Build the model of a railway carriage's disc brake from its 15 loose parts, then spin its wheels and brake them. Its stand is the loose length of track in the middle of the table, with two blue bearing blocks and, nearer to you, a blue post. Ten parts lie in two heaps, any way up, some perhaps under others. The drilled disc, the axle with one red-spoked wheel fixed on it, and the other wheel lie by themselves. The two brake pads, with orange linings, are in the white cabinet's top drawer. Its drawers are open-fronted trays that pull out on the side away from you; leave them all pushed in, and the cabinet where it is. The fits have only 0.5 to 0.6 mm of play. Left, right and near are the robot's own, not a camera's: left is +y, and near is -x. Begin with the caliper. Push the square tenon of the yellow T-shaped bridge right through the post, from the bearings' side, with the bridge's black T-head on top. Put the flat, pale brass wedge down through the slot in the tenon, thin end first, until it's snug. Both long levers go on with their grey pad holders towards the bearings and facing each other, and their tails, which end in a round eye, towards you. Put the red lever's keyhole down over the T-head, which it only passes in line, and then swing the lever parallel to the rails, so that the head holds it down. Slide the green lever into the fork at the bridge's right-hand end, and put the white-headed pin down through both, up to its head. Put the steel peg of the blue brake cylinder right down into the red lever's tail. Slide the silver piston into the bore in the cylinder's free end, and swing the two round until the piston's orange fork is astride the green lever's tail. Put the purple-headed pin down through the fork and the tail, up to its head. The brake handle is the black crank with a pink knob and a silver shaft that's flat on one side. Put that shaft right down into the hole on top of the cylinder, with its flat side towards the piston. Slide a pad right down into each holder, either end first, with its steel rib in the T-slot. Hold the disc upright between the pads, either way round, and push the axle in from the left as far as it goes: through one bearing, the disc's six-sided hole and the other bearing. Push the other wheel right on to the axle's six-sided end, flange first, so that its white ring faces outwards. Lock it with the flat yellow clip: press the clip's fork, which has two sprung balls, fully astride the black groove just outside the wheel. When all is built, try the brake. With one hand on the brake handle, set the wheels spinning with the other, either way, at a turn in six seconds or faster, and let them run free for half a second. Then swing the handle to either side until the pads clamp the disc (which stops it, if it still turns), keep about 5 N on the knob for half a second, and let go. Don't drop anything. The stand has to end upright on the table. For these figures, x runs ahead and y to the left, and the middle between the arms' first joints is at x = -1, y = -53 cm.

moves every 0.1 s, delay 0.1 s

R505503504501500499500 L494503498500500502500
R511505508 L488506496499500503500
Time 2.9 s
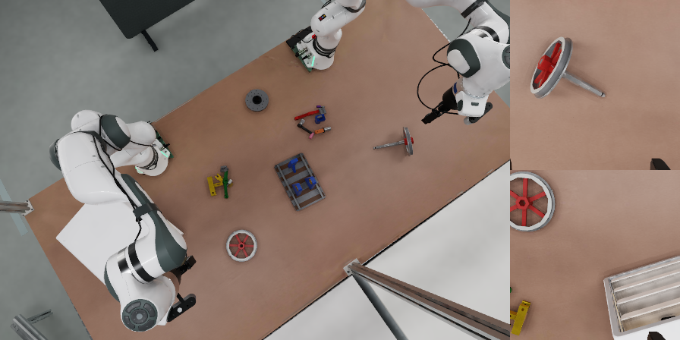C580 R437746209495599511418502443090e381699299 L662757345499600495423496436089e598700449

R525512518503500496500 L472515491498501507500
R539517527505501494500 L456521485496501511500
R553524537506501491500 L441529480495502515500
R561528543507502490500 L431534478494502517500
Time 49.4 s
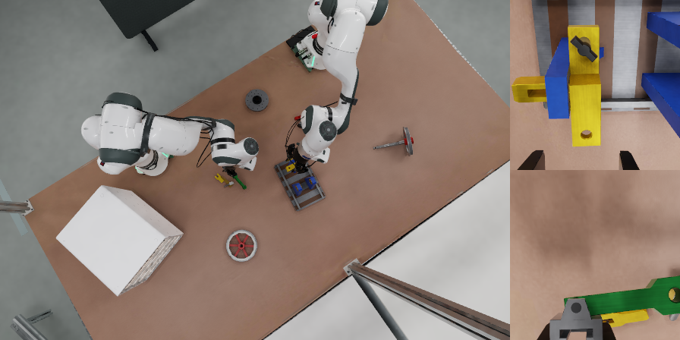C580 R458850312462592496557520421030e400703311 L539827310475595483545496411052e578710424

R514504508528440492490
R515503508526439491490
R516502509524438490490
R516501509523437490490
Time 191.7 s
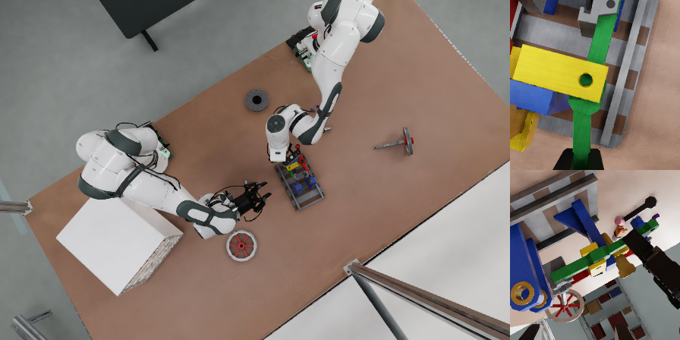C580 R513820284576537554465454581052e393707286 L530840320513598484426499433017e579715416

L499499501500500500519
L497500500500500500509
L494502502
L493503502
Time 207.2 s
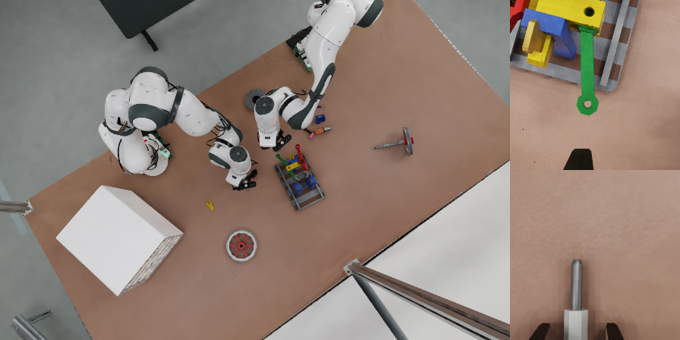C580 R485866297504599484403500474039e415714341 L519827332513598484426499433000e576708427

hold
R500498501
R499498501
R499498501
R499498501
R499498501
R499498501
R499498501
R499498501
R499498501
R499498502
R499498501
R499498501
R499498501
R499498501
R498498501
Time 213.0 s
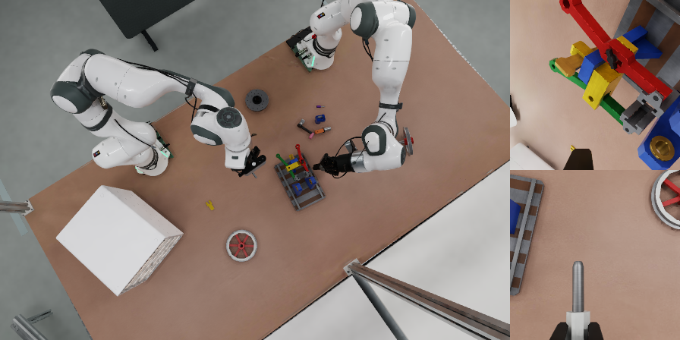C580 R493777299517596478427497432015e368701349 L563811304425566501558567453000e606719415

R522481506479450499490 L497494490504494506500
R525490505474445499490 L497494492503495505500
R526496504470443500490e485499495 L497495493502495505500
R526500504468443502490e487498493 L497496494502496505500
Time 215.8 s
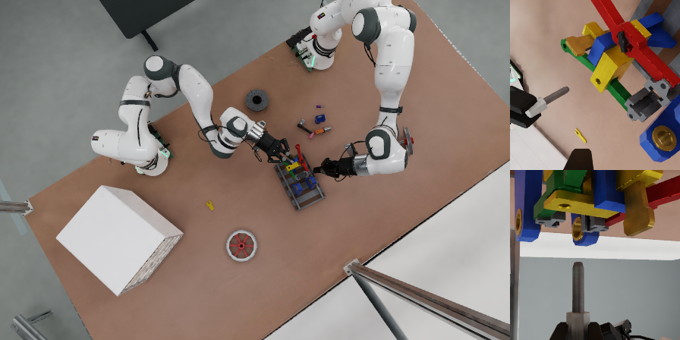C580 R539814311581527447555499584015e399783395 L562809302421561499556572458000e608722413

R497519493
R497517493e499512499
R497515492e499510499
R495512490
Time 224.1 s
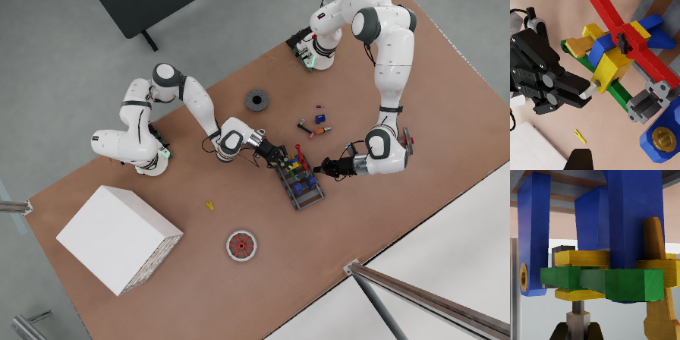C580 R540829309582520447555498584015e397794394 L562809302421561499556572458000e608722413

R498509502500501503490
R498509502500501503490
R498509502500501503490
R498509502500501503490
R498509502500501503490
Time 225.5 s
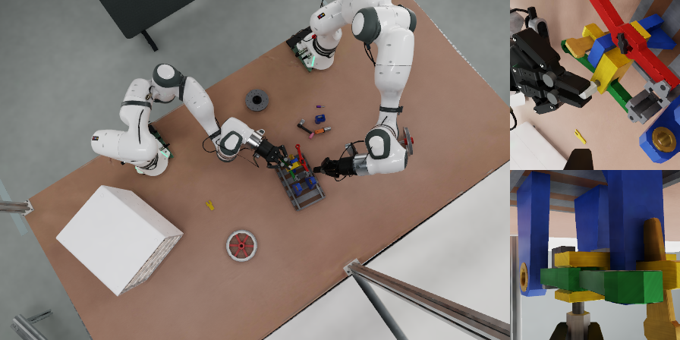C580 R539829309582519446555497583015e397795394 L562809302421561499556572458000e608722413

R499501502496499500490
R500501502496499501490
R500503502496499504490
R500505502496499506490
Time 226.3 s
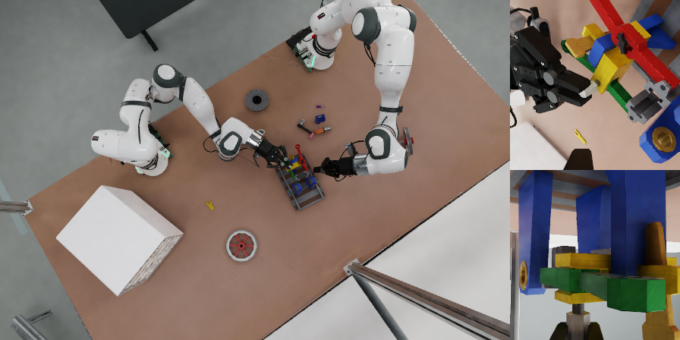C580 R539830309582518446555499584015e397796393 L562809302421561499556572458000e608722413

R498507501499500494490
R499507501498499496490
R501509501497499501490
R502512501497499504490
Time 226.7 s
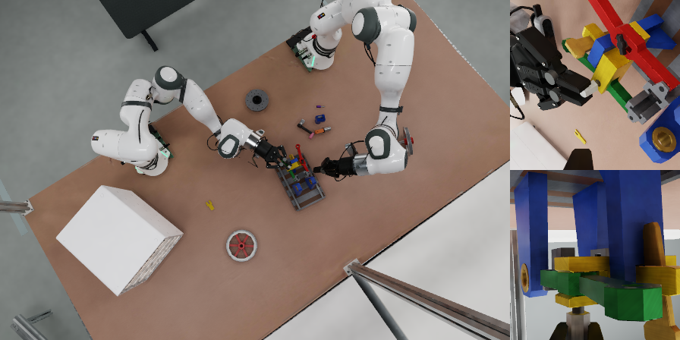C580 R539830309583514446555495583015e396798393 L562809302421561499556572458000e608722413

R502512501497499505490
R501509501498499504490e507492499
R501507501498499504490e507490500
R501506501
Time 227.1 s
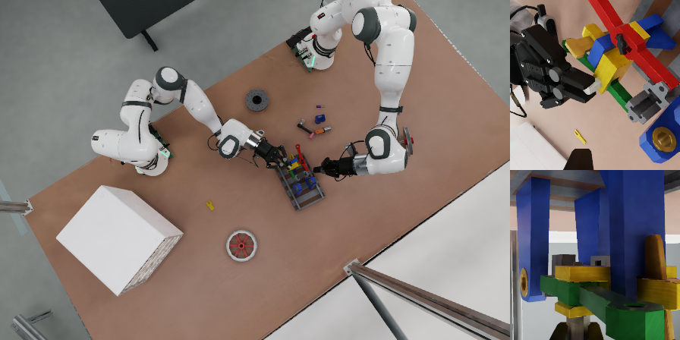C580 R539832309583514446555499584015e397799393 L562809302421561499556572458000e608722413

R501504500
R500502500
R500501500502500502490
R500501500502500502490
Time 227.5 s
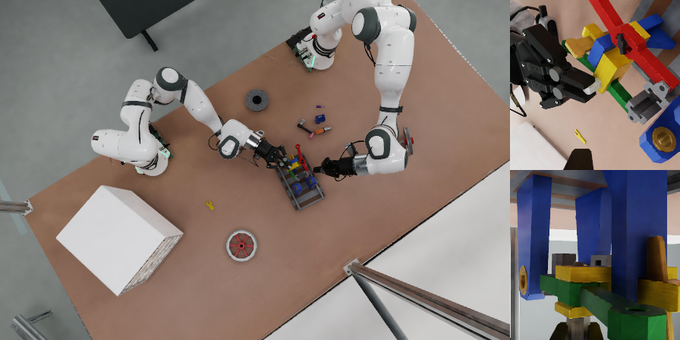C580 R539832309583514446554500584015e397799393 L562809302421561499556572458000e608722413

R500501500502501502490
R500501500502501502490
R500501500502501502490e509480501
R500500500502500502514 L501503504497503498540
R500500500502500501512 L503505508495507497540
R499500501501500500512e500496501 L507511519490516494540
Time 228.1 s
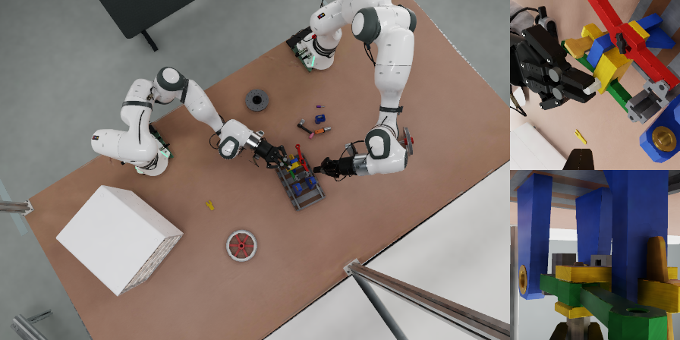C580 R539832309583515446554501584024e398797392 L562810302421562499555570455015e608722413

R500497503e495505501 L511516528486524492540
R498494506 L515520541482534491539
R495493507498499498500 L517523549479541491525
R489492512498499497500 L519524554479546493513
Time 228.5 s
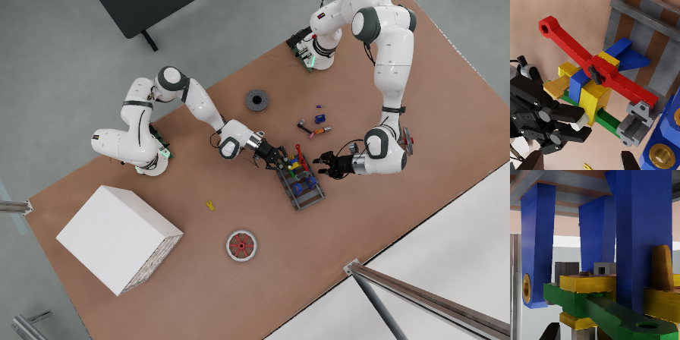C580 R539833309583516446555500584027e399795393 L567817312431571512539551424067e607721414

R482491516498499497500 L519524556480549495500
R474489519498499497500e464506512 L519524557482550499500
R468487520498500497500e458505514 L519524556484551501500
R469486517498501497500 L518524556486552504500
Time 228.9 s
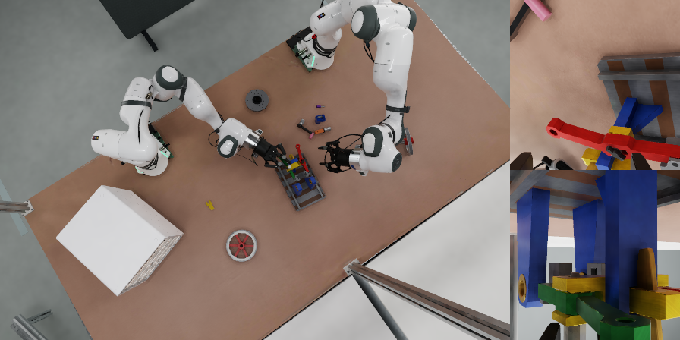C580 R535833313583515447553500585027e394795394 L574826327445578530494533406067e607720414

R472486515 L517524556488553506500
R479485509 L517523555491553509500
R485485503 L517523555493553512500
R489486500 L517524554496552515500
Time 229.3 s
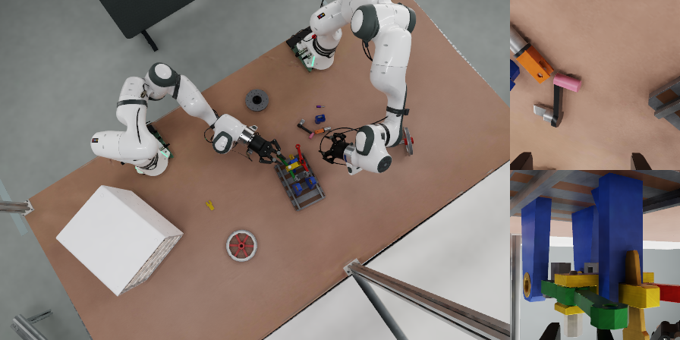C580 R531833316583516447554500584027e389795396 L579833343462579548442520421067e607721414

R492486498 L517525553499552518500
R492487499e492498502 L515524547501547519500
R493487500e493498502 L513524542503541519500
R494491502 L509519531504531516500
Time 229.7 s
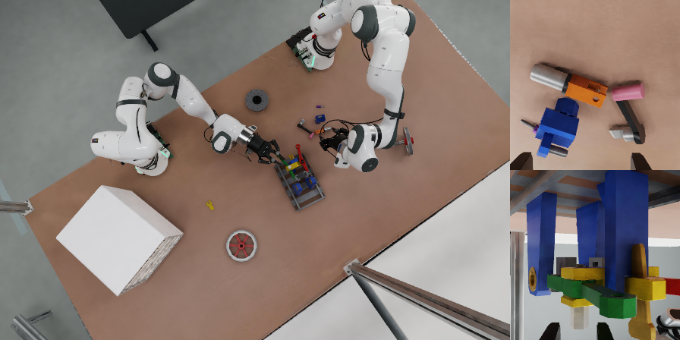C580 R529831315583514446555500584027e388795396 L584839356476575561412509454067e607722413

R497495505 L506514524504523513500
R497497503 L502508514503514508500
R498497500 L500504508502507505500
R499499498 L499501504502503503500
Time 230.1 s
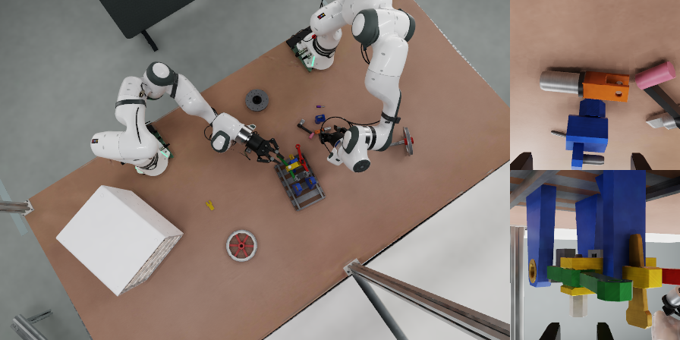C580 R529830317583513446554500584027e387795397 L586843361481572567404501471067e608723412

R500500498 L499500503502502503500
L500500503502502502500
L499500503502502502500
L499501502
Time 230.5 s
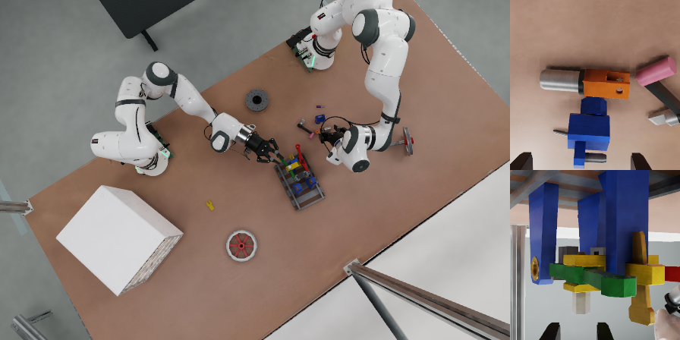C580 R528830316583513446554500584027e386795397 L586842362481571568404501473067e608724411

L499502500
L499502499
L500501498
L500500497
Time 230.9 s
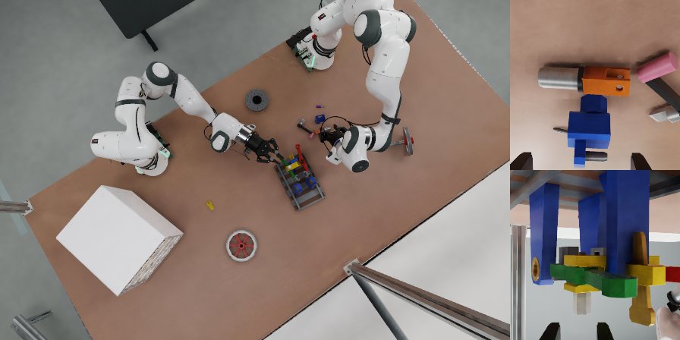C580 R528830316583513446555500584027e386795397 L586843363481570568404500473067e610725411

L500499497
L500499498
hold
hold
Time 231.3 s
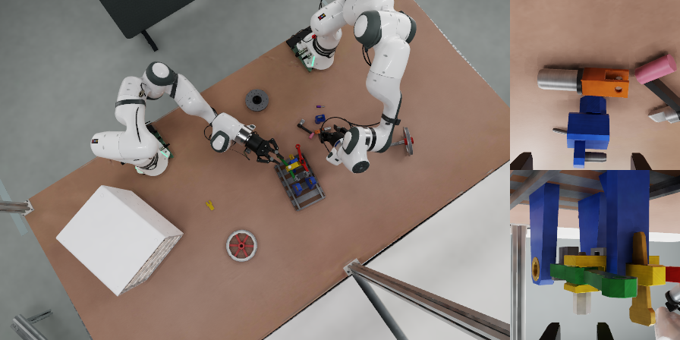C580 R528830316583513446555500584027e386795397 L586843362481570568404500473067e610725411

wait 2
Re504495500 L499504504
Re504495500 L498507507500501500500
L495515515500503500500
R502501501 L493523522499505500500
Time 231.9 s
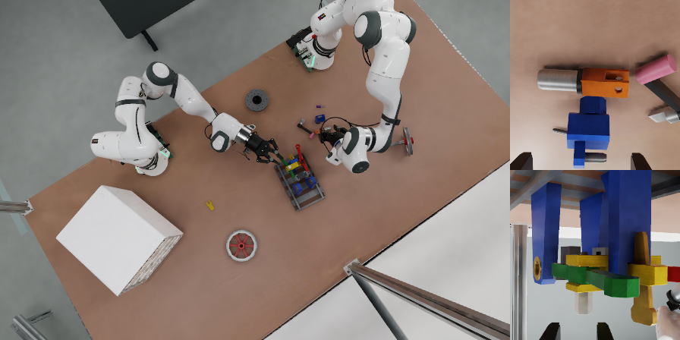C580 R528830316583513446555501584027e387795397 L586844363481570569404500474067e610725411

L491530529499506500500
L490534532499506500500
L491531531498505499500
L493527528498503499500
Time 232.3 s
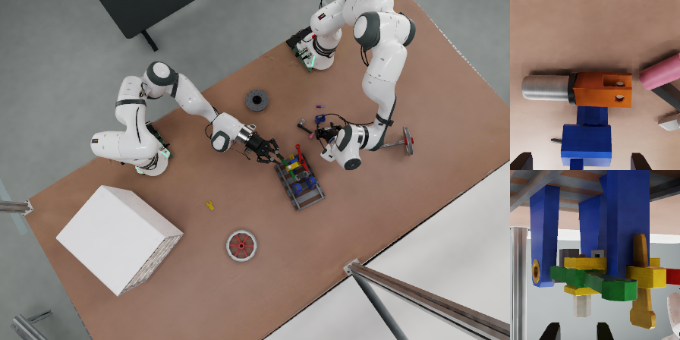C580 R529830316583513446555500584027e387794397 L583852370485569571402500480067e609726410

L496520522
L499515517
L500510512
L501508510
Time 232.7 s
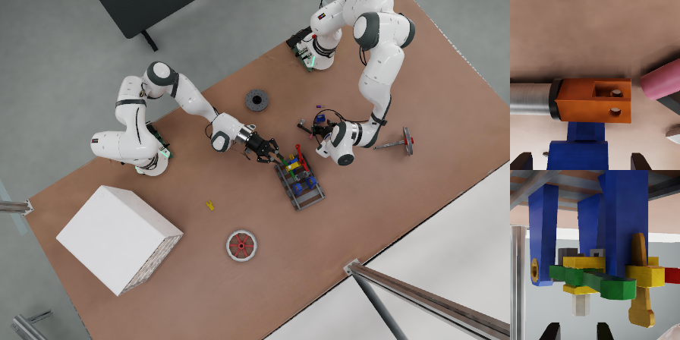C580 R529830316583513446554500584027e388794397 L581857375486569571402499482067e609726410

L502506508
L503505506
L503503505
L503503505
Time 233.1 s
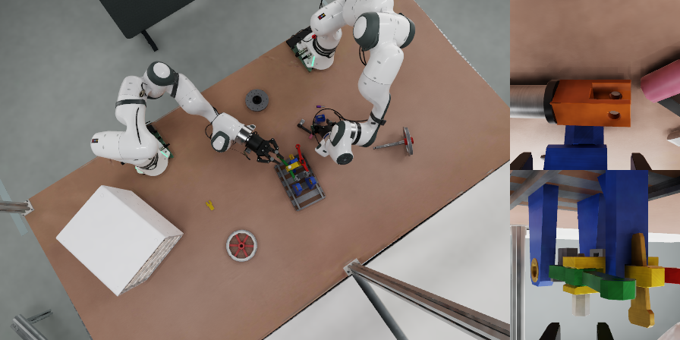C580 R529830316583513446554500584027e388794397 L581858376486569571402499482067e609726410

L503503505
L503503505
L503502505
L503499504
L503497502
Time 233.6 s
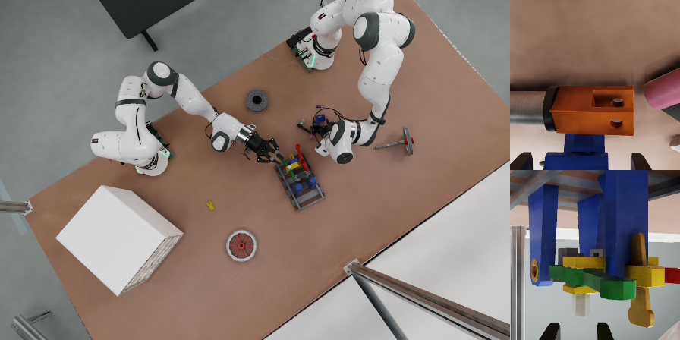C580 R529830316583513446554500584027e388794397 L581860377486570570402499481067e609726410

L502495501
L502495500
L500497500
hold
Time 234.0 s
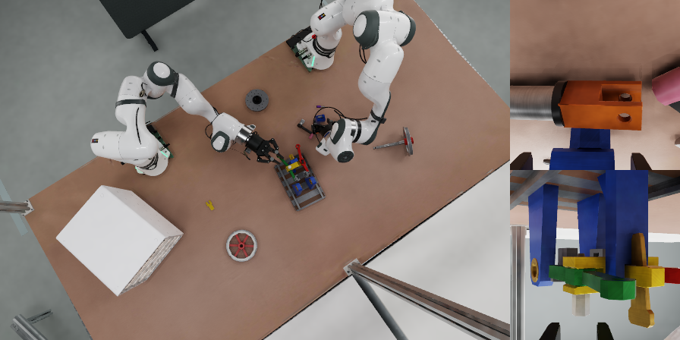C580 R529830316583513446554500584027e388794397 L582858377487571569402500481067e609724411

hold
L498501500
L498501500
L498501499
L498501499
L498501499
L498501499
L498501499
L498501499
L498501499
L498501499
L498501499
Re503495500 L498501499501500501460
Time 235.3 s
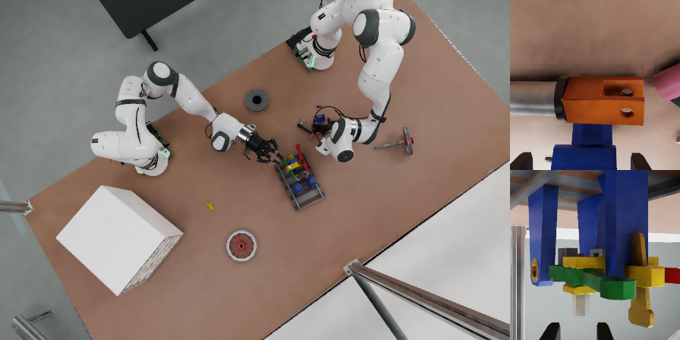C580 R529830316583513446555500584027e388794397 L582858377487571569402500481066e609724411

Re503495500 L498501499500500501460
L499501499500500501460
R501503501 L499501499500500501460
R501502501 L499501499500500501460
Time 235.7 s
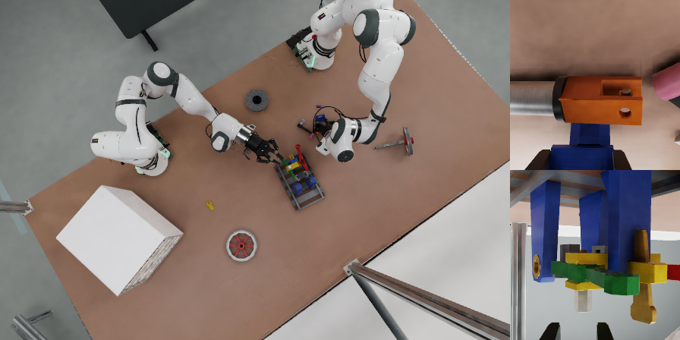C580 R528829316583512446554501584027e388794397 L582858377487571569402500481044e609724411

R501502500 L499501499500500501460
L499501499500500501460
hold
hold
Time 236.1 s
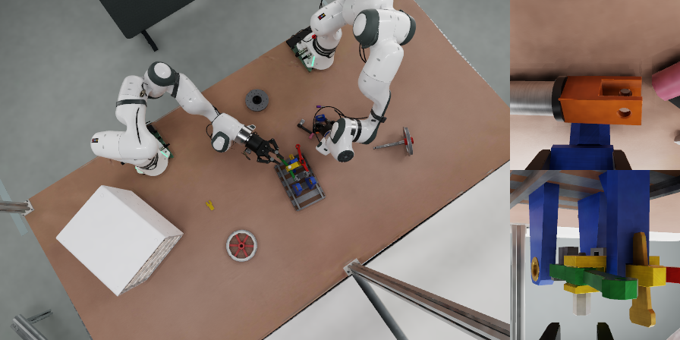C580 R529830316583513446554500584027e389793397 L581858377487571569402500481044e609724411

hold
hold
hold
hold
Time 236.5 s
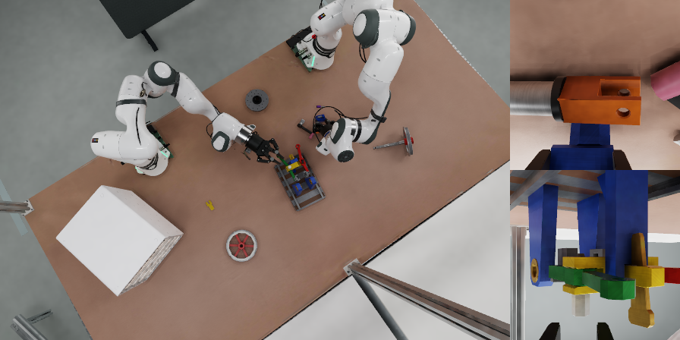C580 R529830316583513446554500584027e389792397 L581858377486571569402500481044e609724411

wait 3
R499496501505499500500e509476501 L500498499
R497493502510500499500e514456501 L500495499
R493486505523501499500 L500484499
R489482507534502500500 L501472500
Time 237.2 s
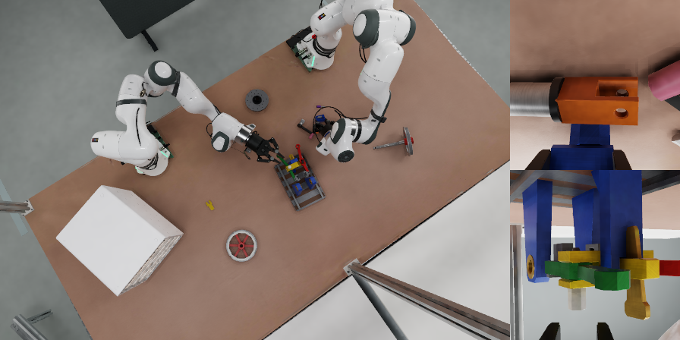C580 R529828317584513448553494585027e392783396 L581858377485571569402499481044e609724412

R484475511548505502500e521339469 L498460498501494497490
R479470514559507503500e511318445 L497448498502489495490
R475467518565510505500 L493446494504478491490
R470468521567512506500 L490448491507469487490
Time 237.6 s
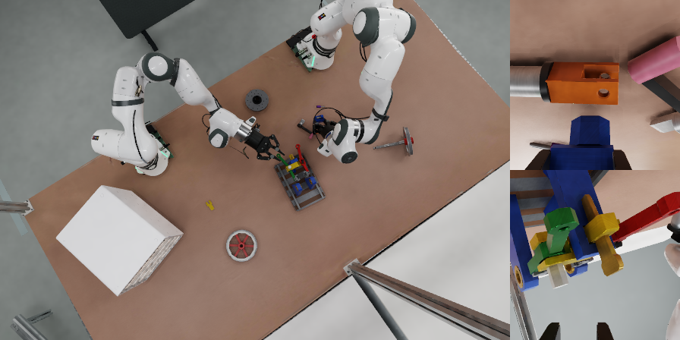C580 R527815319582535455557451566027e395743384 L577849373476569568406500466044e608722413

R469474524567514509500 L486457488511461485490
R469478530567515510500 L484465487515456485490
R469482534563516512500 L483471486520455485490
R473495533547511510500 L490478492517469489490
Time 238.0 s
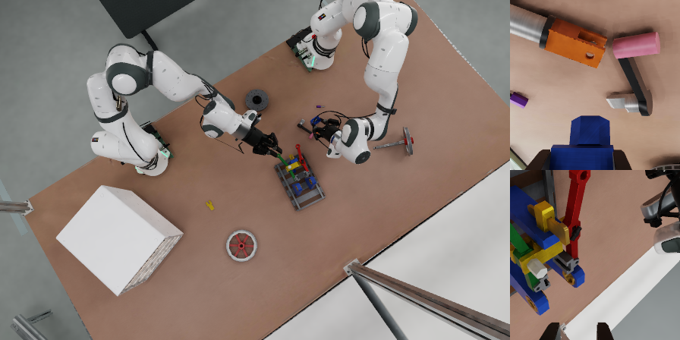C580 R521803321573563473568428515027e387711361 L571841367455565561430517431044e608720415

R476494535543512510500 L488479491519469490490
R483496528529509507500 L491483495514479493490
R487485524529513508500e466495500 L486482491520475493490
R490476524531516508500 L482481488526470493490
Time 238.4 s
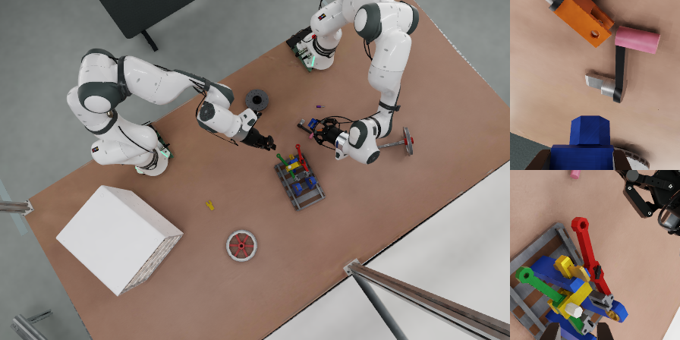C580 R515803327564577491575436482027e378702349 L567837363442558557453532418044e610721415

R492473520527515508500 L478479483534465493490
R494471515521513506500 L478479481538464493490
R496476512512509503500 L477479480542467494490
R495481511505506501500 L476479480545469495490
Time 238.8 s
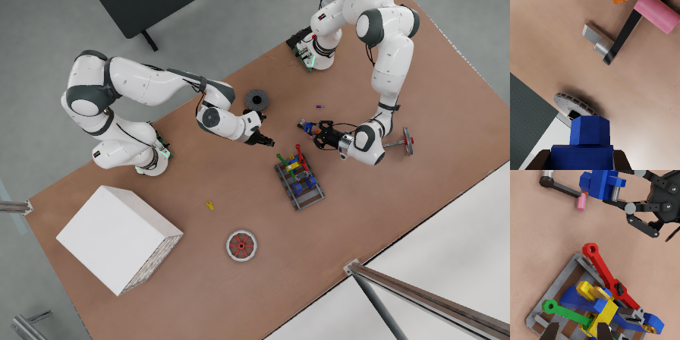C580 R515799329558582502576447462027e374701347 L560832356423542548487564424044e612725412

R495486510502504500500 L475478479548473497490
R495487509500503500500 L475478479549476498490
R495488507 L476479480550481500490
R495488506 L477479481550484501490
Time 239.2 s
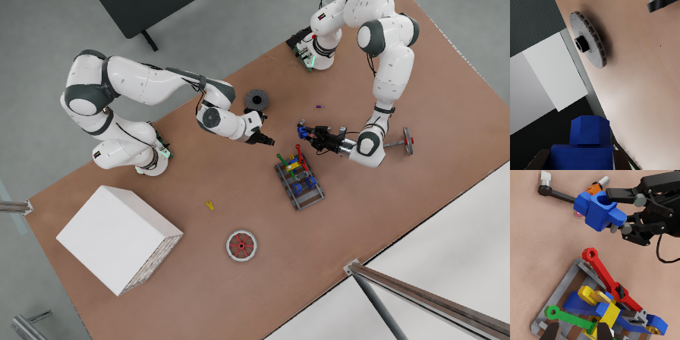C580 R514799330558582502575448460027e373701348 L554828349411523540503589455044e615731408

R496488505 L481483485543489502490
R497488503 L484486489536493502490
R499491501 L490493495525498501490
R499495499 L494498498517500501490
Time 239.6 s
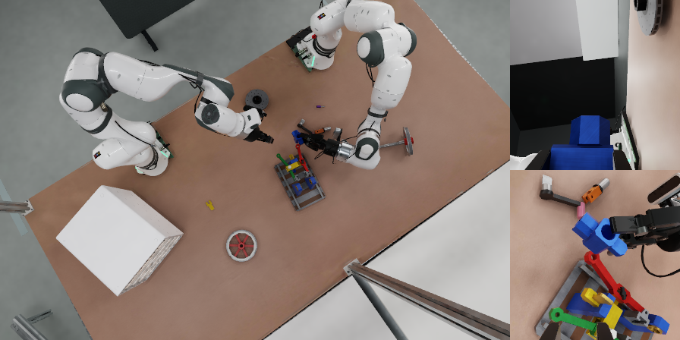C580 R513796332558582500575447459027e370703352 L548827344406505534503600493044e616739403

R500499498 L497504501510502500490
R500502498 L498507502507502500490
R500504498 L498505503505503500490
R500504498 L498502504504503500490
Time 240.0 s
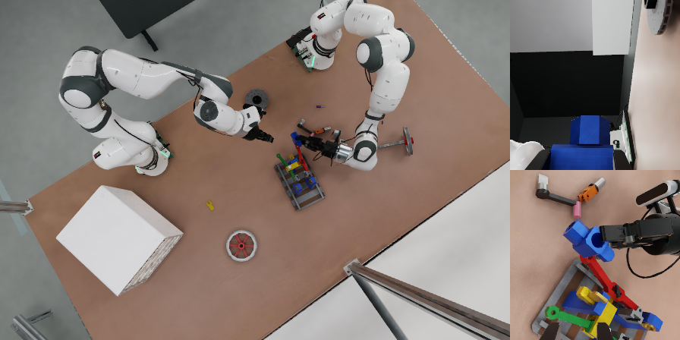C580 R513795332558581500574447459027e369703353 L548831343406503534502600497044e617743401

R500504499 L498498504504503500490
R501503500 L499495504503503499490
R502502501 L499493505503503499490
R502502501 L499491505503503499490
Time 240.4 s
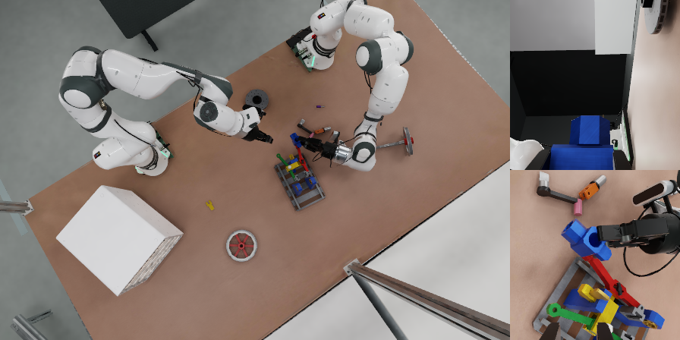C580 R513795331558582499574447459027e369703353 L548832343406502533501600498044e617744401

R502502501 L499491506503503499490
R502502501 L499491506503503499490
R502502501 L499492505503503499490
R502501501 L500494504502502499490
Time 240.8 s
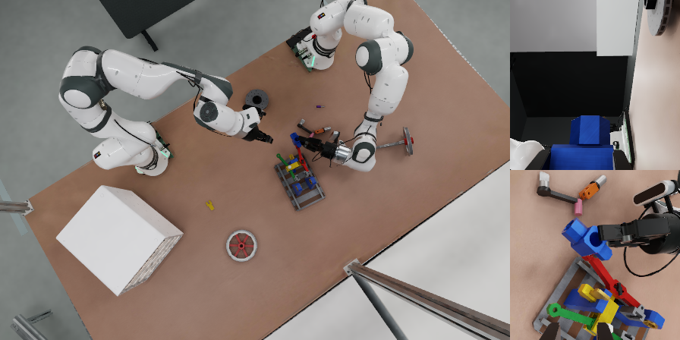C580 R513796331558582500574448459027e369703353 L548831343406501535501600500044e617744401

R502501501 L500496504
R503500501 L501497503
R503499501 L501498503
R503498500 L501499503
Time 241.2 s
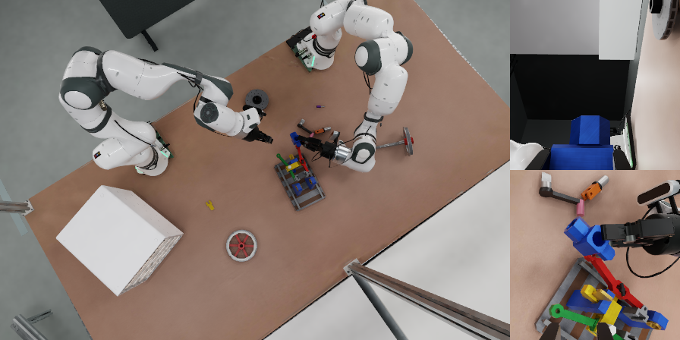C580 R513796331557582500575448459027e369703352 L548830343407501536501600501044e616744400

R502498501 L501499503
R502498501 L500500504
R501499501 L500501504
L499501504
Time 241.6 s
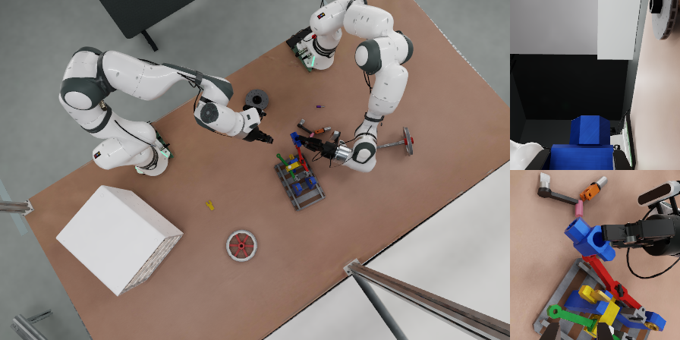C580 R513796332558582500575447459027e369703352 L548830343407501536502600500044e616744401

L500501503
L500501502
hold
hold
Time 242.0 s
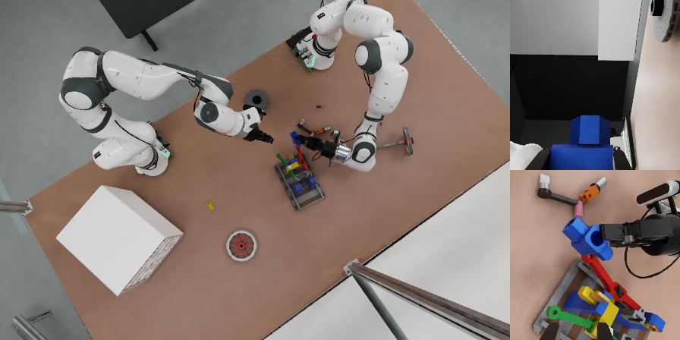C580 R513796332558582500575447459027e369703352 L548830344407501536502600501044e616743401

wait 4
L500503499
L500504499499500501490
L500506499499500503490
L499508499499500504490
L499509499500500504490
L499509499500500504490
L499508498500500503490
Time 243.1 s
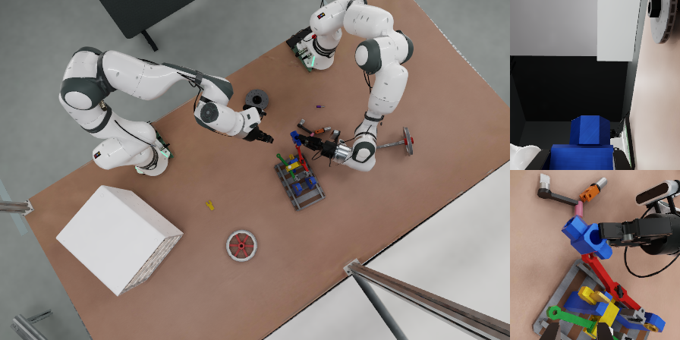C580 R513796332558582500575447459027e369703352 L548831345407501536501600500044e616743401

L500507497500500503490
L500506497
L500506497
L499505497
L500505496
